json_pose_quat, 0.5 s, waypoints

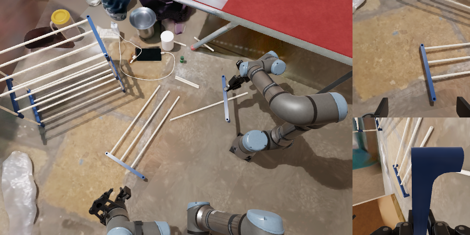R 277 -498 200, 43 82 -38, -36 -23 -91, 21. L 439 294 415, 46 -14 -88, -16 -98 7, 88. Camera 245 115 1383, 16 -25 -96, -85 -53 0
{"right": {"position": [0.277, -0.498, 0.200], "rotation": [0.554, -0.780, 0.280, -0.074], "gripper": 0.021}, "left": {"position": [0.439, 0.294, 0.415], "rotation": [0.053, 0.966, -0.070, 0.244], "gripper": 0.088}}

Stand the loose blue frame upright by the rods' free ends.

{"right": {"rotation": [0.554, -0.780, 0.280, -0.075], "gripper": 0.000}, "left": {"position": [0.516, 0.066, 0.380], "rotation": [0.152, 0.942, -0.199, 0.224]}}
